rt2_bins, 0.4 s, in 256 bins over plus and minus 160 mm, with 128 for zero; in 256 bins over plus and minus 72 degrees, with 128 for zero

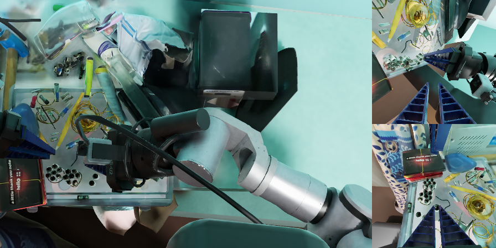R 260 232 110, -9 81 -58, 99 11 -1, 10. L 260 292 189, -7 -76 -65, 34 -63 70, 19. Camera 133 30 1090, 22 2 -98, 9 -100 0

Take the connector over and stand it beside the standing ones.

0 128 128 112 127 128 129 255 128 127 128 138 92 92 211
